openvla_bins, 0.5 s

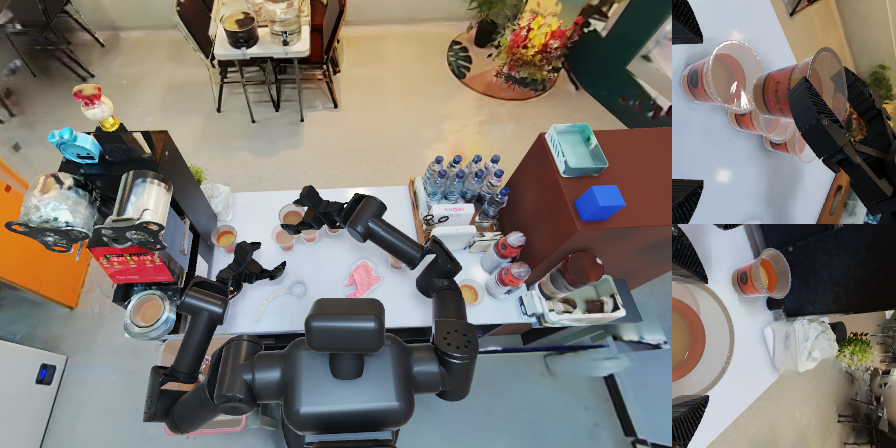R -169 -30 1301, -77 -2 63, 38 -81 44, 91. L -214 101 1282, 51 -33 79, 79 54 -29, 105. Camera 1328, 0 -47 -88

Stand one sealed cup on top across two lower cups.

131 133 141 128 128 128 214 128 128 128 128 128 128 255
